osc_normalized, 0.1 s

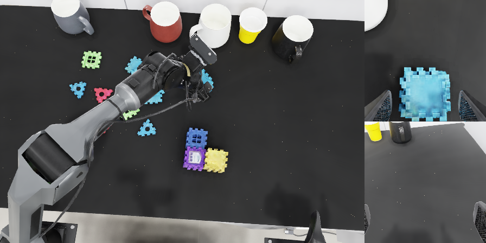R 97 -330 201, 89 -12 -44, -15 -99 -2, 100. L 433 -46 61, 34 -37 -86, -74 -67 -1, 66. Camera 98 -28 798, 28 2 -96, 8 -100 0

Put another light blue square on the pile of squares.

[0.000, 0.000, 0.000, 0.000, 0.000, 0.000, -1.00, -0.011, 0.137, -0.008, -0.004, -0.004, -0.092, -0.33]
